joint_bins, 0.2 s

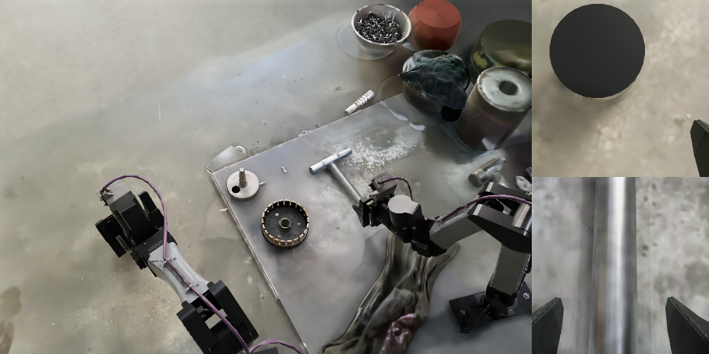R joints 41 106 30 53 22 9, 351 -108 29, 89 27 -36, 29 -96 0, 56. L joints 25 86 57 -9 -1 0, 375 511 134, 71 35 -61, 44 -90 -1, 86. Camera -193 311 1219, 50 -13 -86, -24 -97 0

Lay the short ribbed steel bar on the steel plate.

129 125 128 127 129 128 167 128 128 128 128 128 128 254
